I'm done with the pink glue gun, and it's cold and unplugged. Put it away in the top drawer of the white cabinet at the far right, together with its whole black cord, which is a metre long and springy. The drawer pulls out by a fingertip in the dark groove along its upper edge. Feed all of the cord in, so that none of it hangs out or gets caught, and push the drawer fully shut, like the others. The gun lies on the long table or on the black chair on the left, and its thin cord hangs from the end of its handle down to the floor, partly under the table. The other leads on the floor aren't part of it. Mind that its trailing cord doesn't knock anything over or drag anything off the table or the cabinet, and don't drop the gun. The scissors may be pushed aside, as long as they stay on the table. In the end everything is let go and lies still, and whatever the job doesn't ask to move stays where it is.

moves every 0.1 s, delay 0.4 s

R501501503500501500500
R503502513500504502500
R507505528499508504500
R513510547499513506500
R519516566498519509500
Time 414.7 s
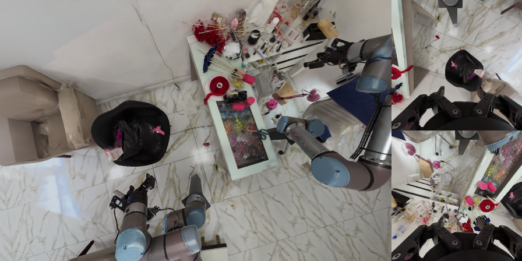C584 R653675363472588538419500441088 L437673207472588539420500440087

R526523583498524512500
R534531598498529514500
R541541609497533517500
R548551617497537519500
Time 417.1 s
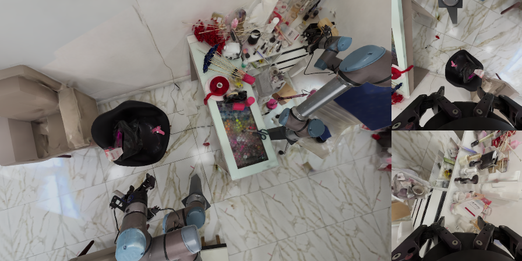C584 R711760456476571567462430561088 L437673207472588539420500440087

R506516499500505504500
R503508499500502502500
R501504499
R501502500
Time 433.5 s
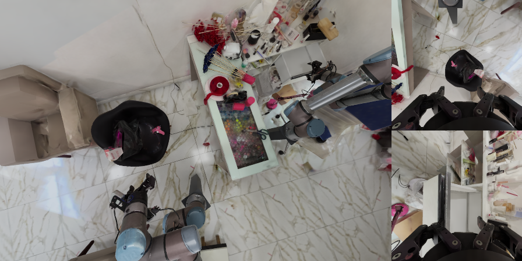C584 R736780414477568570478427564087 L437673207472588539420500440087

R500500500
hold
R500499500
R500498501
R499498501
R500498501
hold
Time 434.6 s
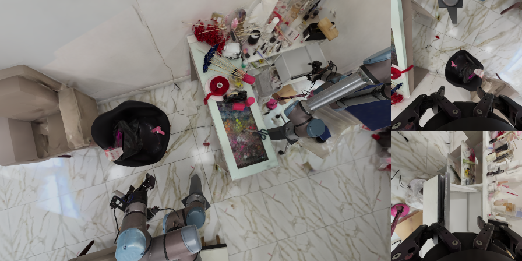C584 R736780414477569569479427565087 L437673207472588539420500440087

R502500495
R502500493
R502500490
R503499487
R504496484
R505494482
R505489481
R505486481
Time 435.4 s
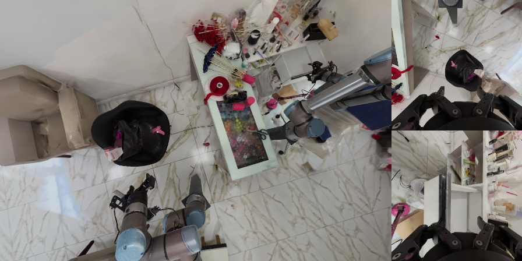C584 R736780412477568569478427565087 L437673207472588539420500440087

R504479483
R504472485
R503460489
R502449491
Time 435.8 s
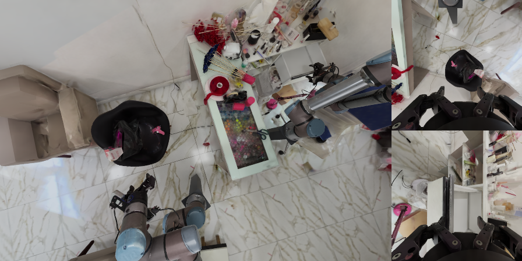C584 R738778408477569569478427565087 L437673207472588539420500440087

R501434494
R500423496
R500414498
R500408499
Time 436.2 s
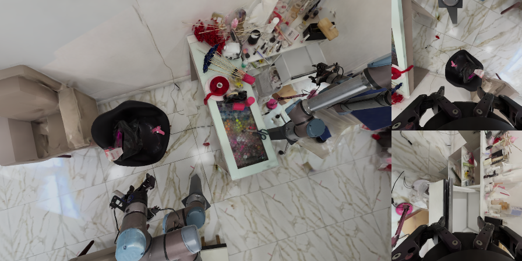C584 R739770405477569569478427565087 L437673207472588539420500440087

R499429499
R499427499
R499426499
R500418499
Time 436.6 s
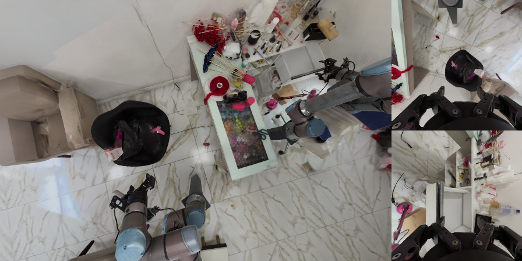C584 R739749404477569569478427565087 L437673207472588539420500440087

R500411499
R500407499
R499428499
R499427499
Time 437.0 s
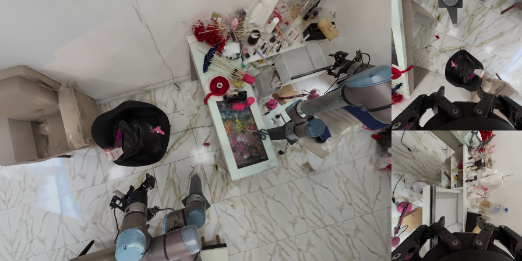C584 R739731404477569569478427565087 L437673207472588539420500440087

R499449499
R500465499
R500479500
R500490500
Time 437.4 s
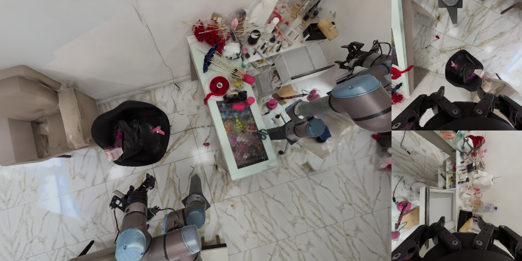C584 R739714404477569569478427565087 L437673207472588539420500440087

R500495500
R500498500
hold
hold
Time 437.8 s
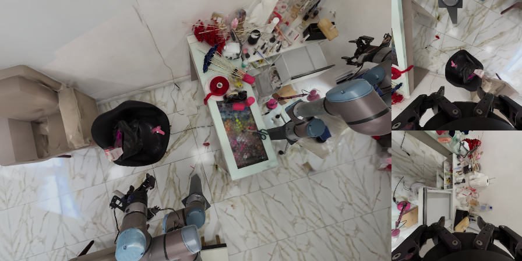C584 R739705404477569569478427565087 L437673207472588539420500440087

hold
L500500501
L499501504499502501500
L498503509498504501500
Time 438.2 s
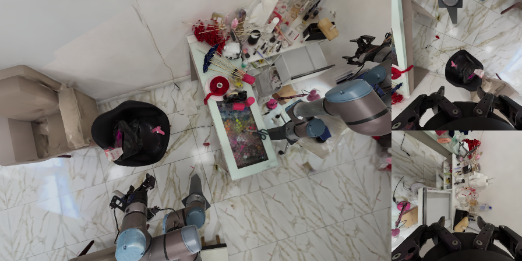C584 R739705404477568569478427565087 L437673207472588539420500440087

L496505516497507502500
L494506523495510503500
L492509530494513504500
L489512536493516505500
L488516543491519506500
L486520549490522507500
L484525554489525507500
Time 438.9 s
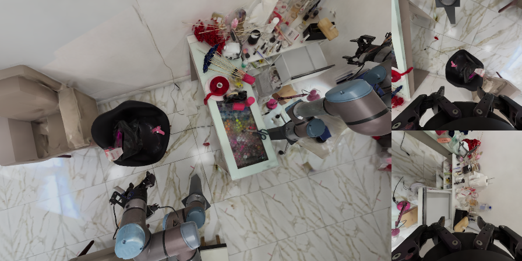C584 R739705404477568569478427565087 L436675211472588538416497445087

L483530559488528507500
L482536563488530508500
L480542567487532508500
L479549570487534508500
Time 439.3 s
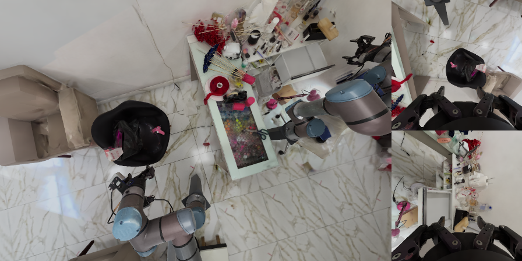C584 R739705404477568569478427565087 L433679222474590535409489460087

L478556572486536508500
L478563573486538508500
L477571573485539507500
L477578572485540507500
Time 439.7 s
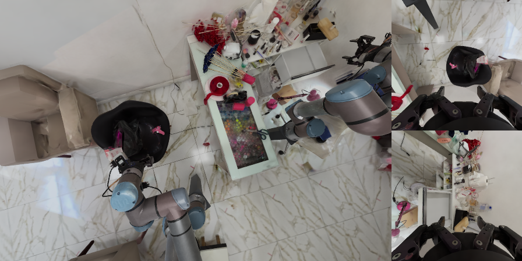C584 R739705404477568569478427565087 L428688237477592532403480486087

L477585570485542507500
L478593568486543506500
L479599564486544506500
L480606560486544505500
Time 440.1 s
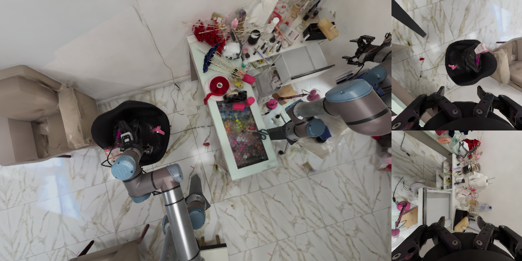C584 R739705404477568569479427565087 L422703254480594527405475519087

L481611556487544504500
L482616550487544504500
L484620545488544503500
L486623539488544503500
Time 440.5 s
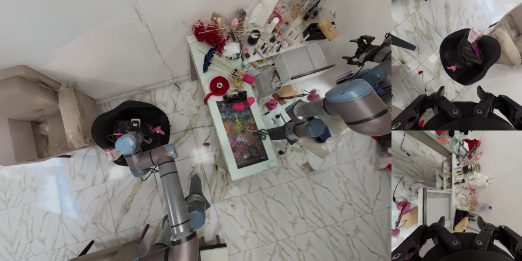C584 R739705404477568569479427565087 L416728272485597521423475558087

L488625532489543502500
L490626526489543501500
L492626519490542500500
L494625513491541500500
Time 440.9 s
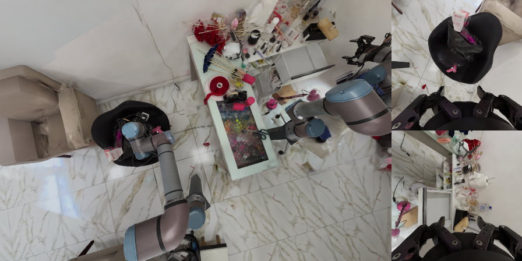C584 R739705404477568569479427565087 L412753282488598516446480582087

L496622507492539500500
L498619502492537499500
L500614497493535499500
L501608493493533498500
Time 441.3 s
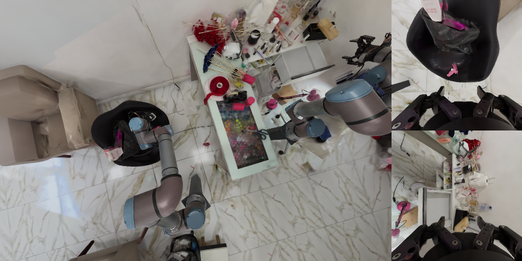C584 R739705404477568569479427565087 L410786288493599510482489598087

L503601490494531498500
L504593488495529498500
L504585487496526498500
L504576486496523498500
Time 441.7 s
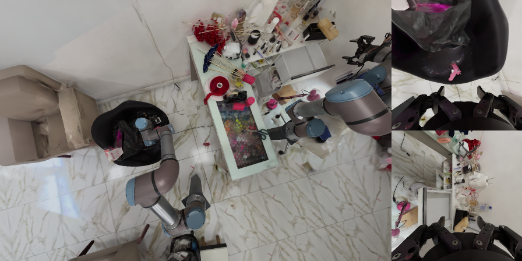C584 R739705404477568569478427565087 L410811288496600506508495600087

L504566486497520498500
L504555487497517499500
L503543489498513499500
L503531492499509499500
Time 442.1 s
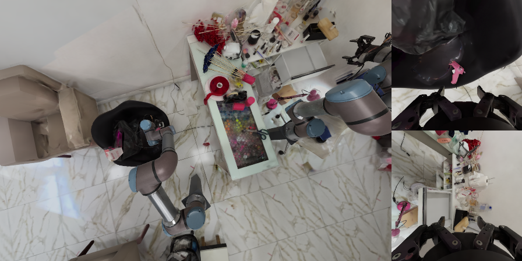C584 R739705404477568569478427565087 L411834285499600502533499594087

L502520495499506499500
L501511497500503499500
L500506498
L500503499
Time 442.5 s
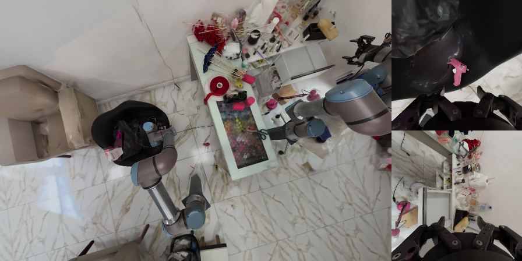C584 R739705404477568569478427565087 L412845283500600500544500590087

L500502499
hold
hold
hold
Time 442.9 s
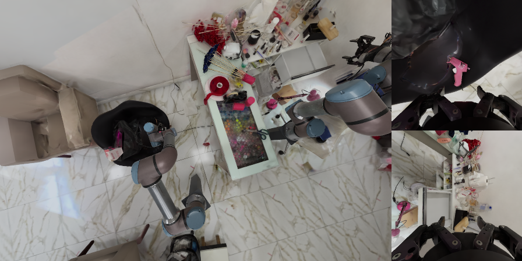C584 R739705404477568569478427565087 L412847282500600500546500589087

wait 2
L500506500499500501477
L500512500499500501477
L500517500500500501477
L500521501
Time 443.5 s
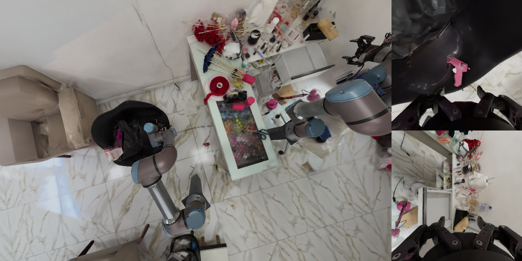C584 R739705404477568569478427565087 L412848282501600500546500589087

L500523500500499500490
L500524500
L500521500
L499521500
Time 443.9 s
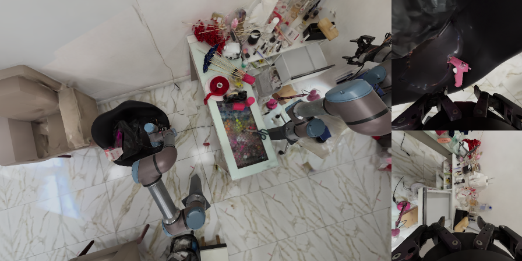C584 R739705404477568569478427565087 L412851282500600500546500589064

L499521500
L499522500
L499523500
L500523500
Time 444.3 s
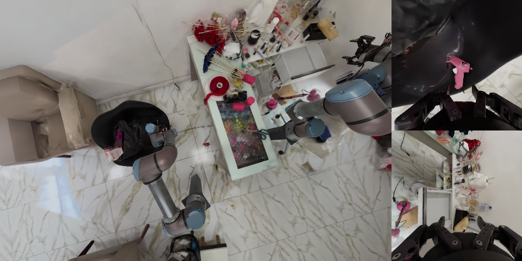C584 R739705404477568569478427565087 L412856281500600499546500589064

L500522500500499500500
L500521500
L500515500
L499514500
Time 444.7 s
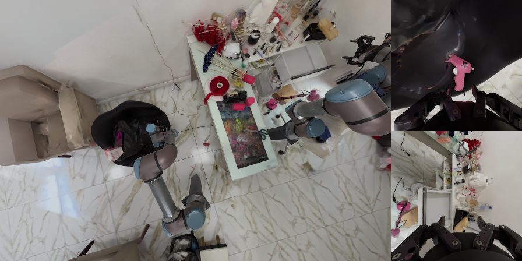C584 R739705404477568569478427565087 L412862281500600499545500589064

L499513500
L499513501
L499513501
L500512501501499500500
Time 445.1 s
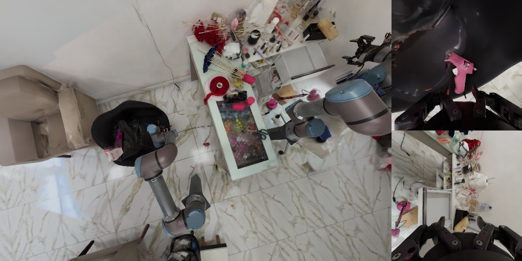C584 R739705404477568569478427565087 L412866281500600499545501589064

L500511501
L500510500
L500509500
L499508500
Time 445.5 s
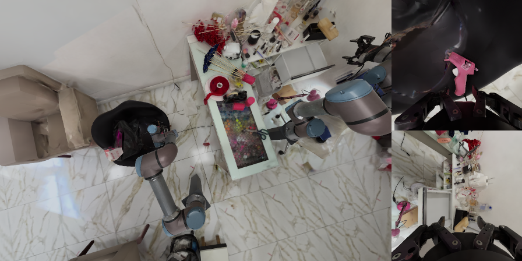C584 R739705404477568569478427565087 L412869281500600499545501589064

L499507501
L499506501
L500506501
L500505501
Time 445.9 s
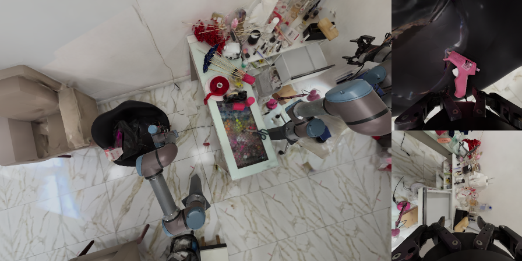C584 R739705404477568569478427565087 L412872280500600500544500590064

L500505501
L500504501
L500504501
L500504501
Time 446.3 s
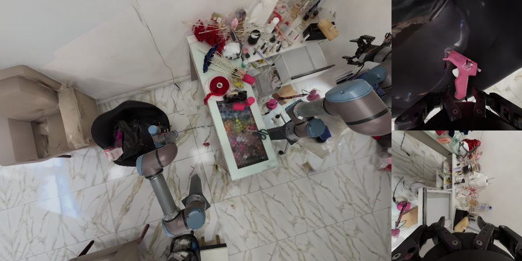C584 R739705404477568569478427565087 L412874280500600500544500590064

L500504501
L500504501
L500504501
L500504501
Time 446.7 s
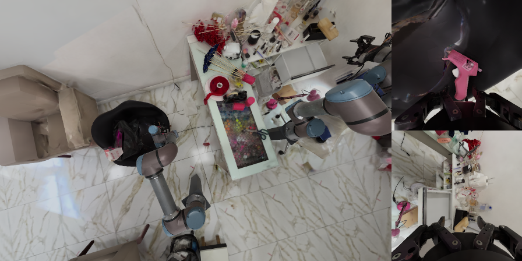C584 R739705404477568569478427565087 L412875280500600500544500590064

L500504501
L499503501500499500500
L499502501500499500460
L499501501500499500460
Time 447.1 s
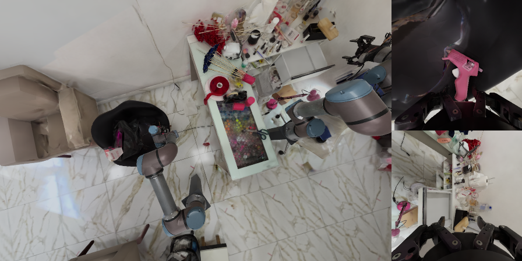C584 R739705404477568569478427565087 L412876280500600500544500590064

L500501501500499500460
hold
L500500500500500500460
L500500500500500500462
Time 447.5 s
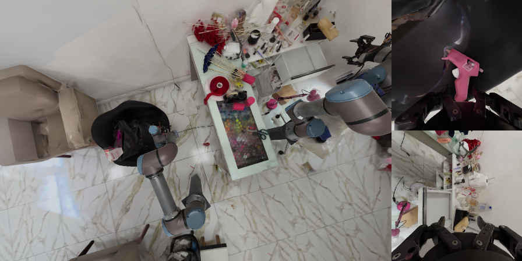C584 R739705404477568569478427565087 L412876280500600500544500590064

L500500500500500500462
L500500500500500500462
hold
hold
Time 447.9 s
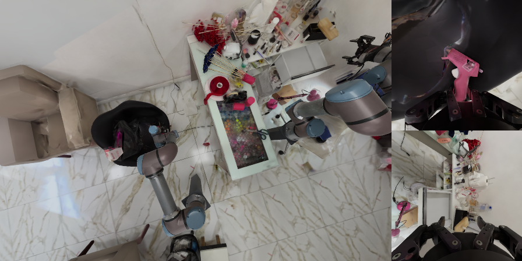C584 R739705404477568569478427565087 L411877281500600500543500590038

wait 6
L500476500
L501452500
L503429499
L504411500
L504428499
L507424498
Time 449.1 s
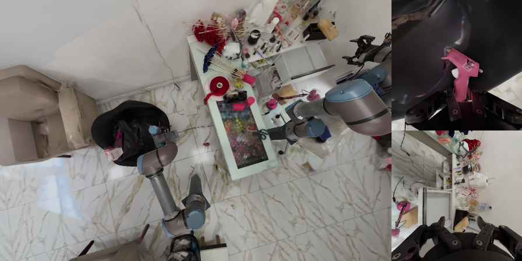C584 R739705404477568569478427565087 L412873280500600500543500590038

L508421497
L510413496
L509430497
L510426497
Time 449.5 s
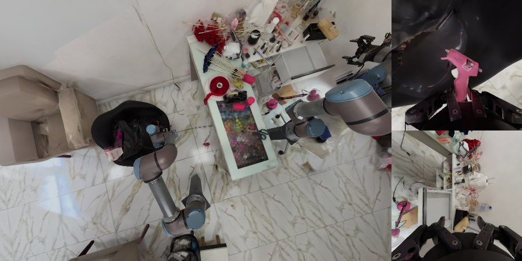C584 R739705404477568569478427565087 L412857280500600500543500590038

L510423496
L511414496
L509430497
L510426496
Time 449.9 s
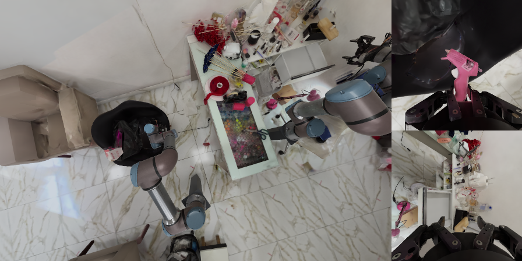C584 R739705404477568569478427565087 L415837279500600500543500590038

L510423495
L512414495
L509430496
L510426496
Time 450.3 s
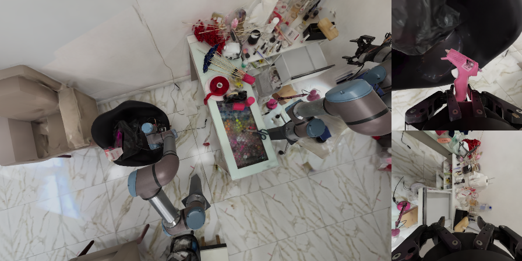C584 R739705404477568569478427565087 L417821278500600500543500590038

L510423495
L512414495
L509430496
L510426495
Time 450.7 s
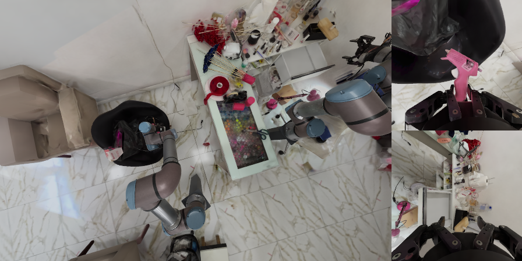C584 R739705404477568569478427565087 L420801277500600500543500590038

L511423495
L512414494
L509430496
L510425496
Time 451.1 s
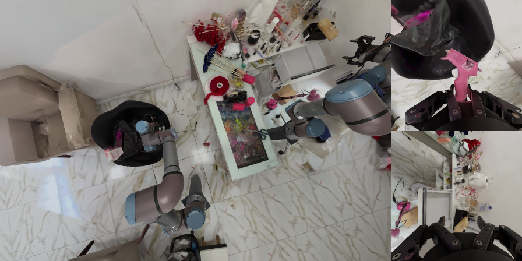C584 R739705404477568569478427565087 L422783275500600500543500590038

L510422495
L511414495
L509430496
L507449497
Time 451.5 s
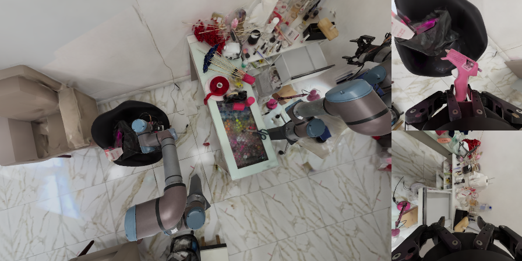C584 R739705404477568569478427565087 L425766274500600499543500590038

L504469498
L502483499
L501491500
L500498501
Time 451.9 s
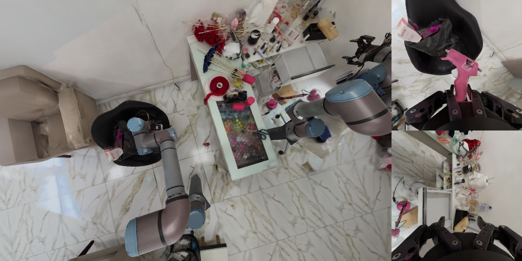C584 R739705404477568569478427565087 L427751273500600500543500590038

L499502501
L499505501
L499506501
L499506501
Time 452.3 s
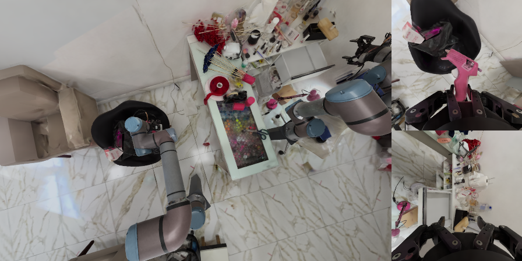C584 R739705404477568569478427565087 L427745273500600500543500590038

L499506500
L500505499
L500502499
hold
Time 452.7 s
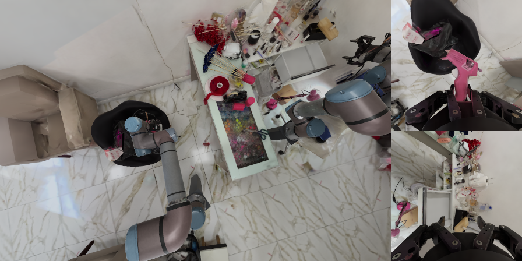C584 R739705404477568569478427565087 L427745273500600501543499590038

hold
hold
hold
hold
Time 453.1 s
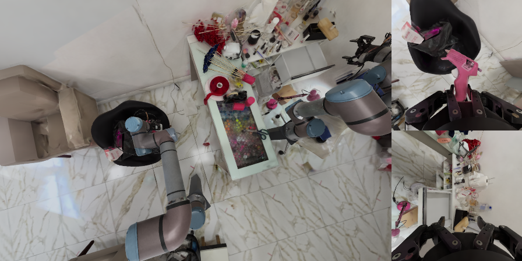C584 R739705404477568569478427565087 L427747273500600500543500590038

hold
hold
hold
hold
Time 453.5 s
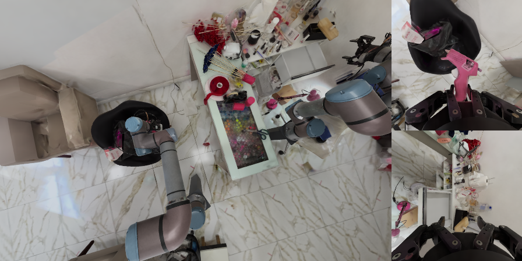C584 R739705404477568569478427565087 L427747273500600500543500590038

hold
hold
hold
hold
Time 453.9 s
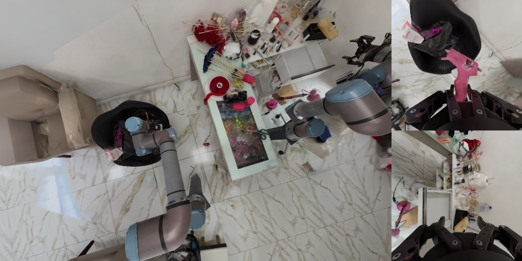C584 R739705404477568569478427565087 L427746273500600500543500590038

hold
hold
hold
hold
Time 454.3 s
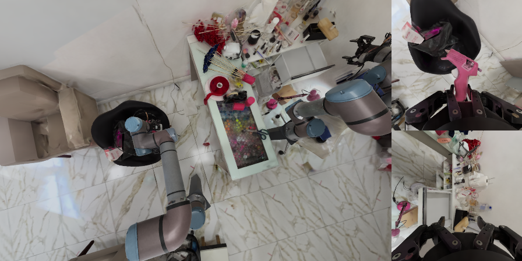C584 R739705404477568569478427565087 L427746273500600500543500590038

hold
hold
hold
hold
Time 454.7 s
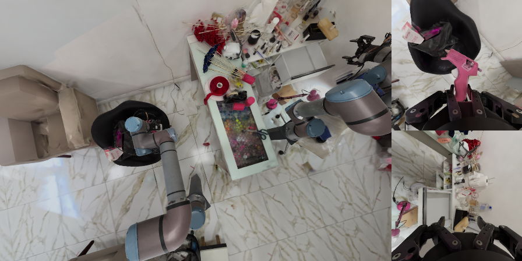C584 R739705404477568569478427565087 L427746273500600500543500590038

hold
hold
hold
hold
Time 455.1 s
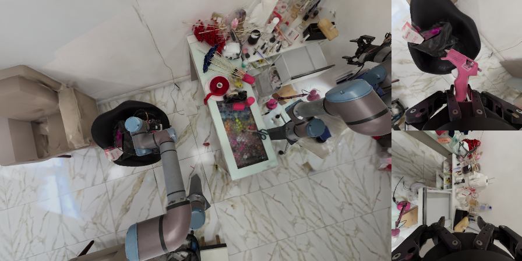C584 R739705404477568569478427565087 L427746273500600500543500590038

hold
hold
hold
hold
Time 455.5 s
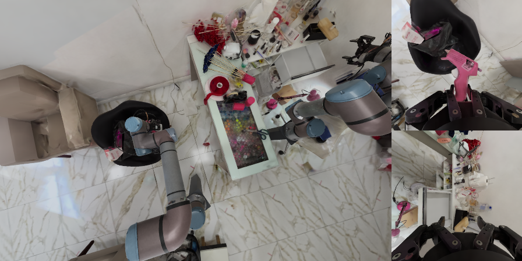C584 R739705404477568569478427565087 L427746273500600500543500590038

hold
hold
hold
hold
